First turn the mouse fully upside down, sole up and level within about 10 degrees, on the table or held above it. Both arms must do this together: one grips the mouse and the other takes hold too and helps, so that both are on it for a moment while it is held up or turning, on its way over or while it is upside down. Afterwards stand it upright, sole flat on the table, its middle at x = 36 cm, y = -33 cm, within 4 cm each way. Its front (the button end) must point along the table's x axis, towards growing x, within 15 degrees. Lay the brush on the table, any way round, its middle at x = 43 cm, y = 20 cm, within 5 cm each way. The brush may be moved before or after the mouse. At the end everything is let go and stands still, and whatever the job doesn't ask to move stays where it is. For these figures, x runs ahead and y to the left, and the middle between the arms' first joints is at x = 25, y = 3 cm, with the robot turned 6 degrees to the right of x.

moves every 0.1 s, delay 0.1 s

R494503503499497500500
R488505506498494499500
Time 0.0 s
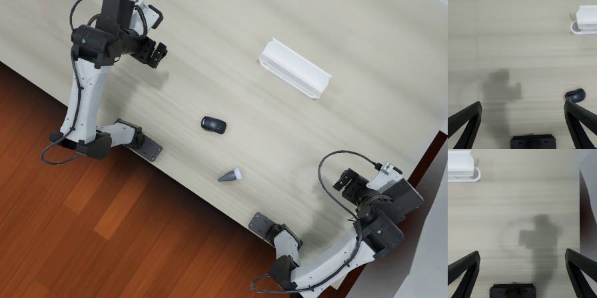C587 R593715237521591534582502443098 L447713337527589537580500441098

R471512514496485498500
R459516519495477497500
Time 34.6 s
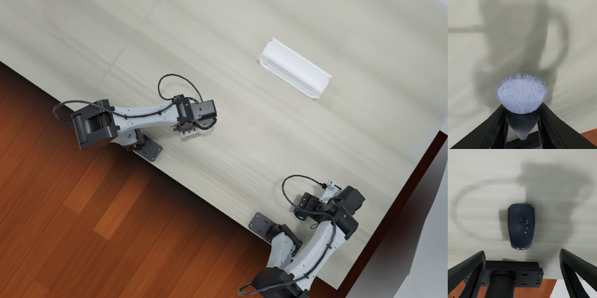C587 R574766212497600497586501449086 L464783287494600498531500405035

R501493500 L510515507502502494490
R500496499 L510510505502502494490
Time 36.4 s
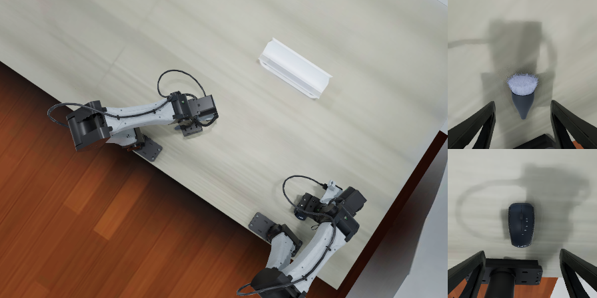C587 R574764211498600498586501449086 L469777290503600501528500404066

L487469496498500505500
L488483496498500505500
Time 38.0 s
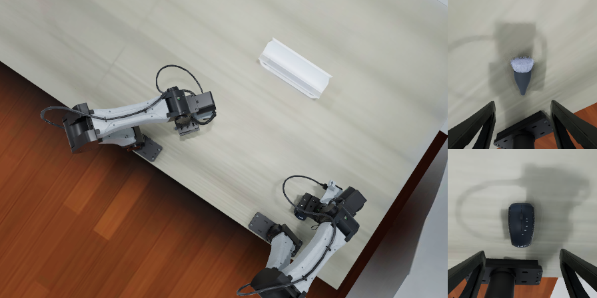C587 R574764211498600498586501449086 L467765289499600500528500404066

hold
hold
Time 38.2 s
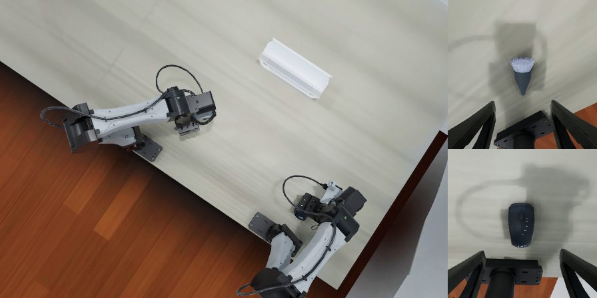C587 R574764211498600498586501449086 L467765289499600500528500404066

hold
hold
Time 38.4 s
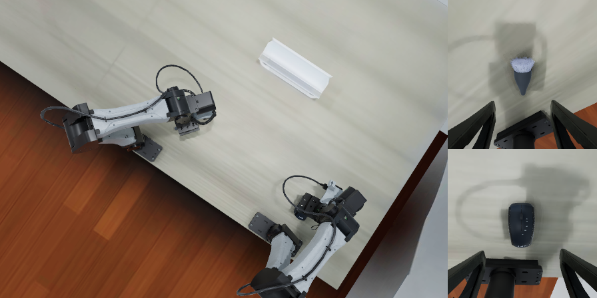C587 R574764211498600498586501449086 L467765289499600500528500404066

hold
hold
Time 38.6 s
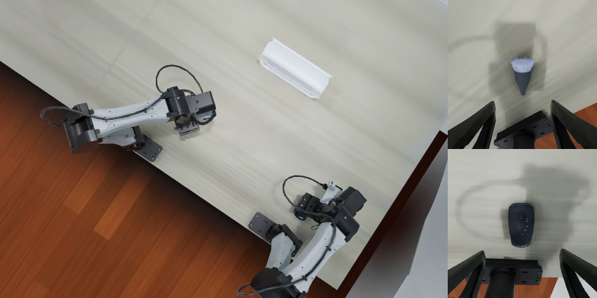C587 R574764211498600498586501449086 L467765289499600500528500404066

done
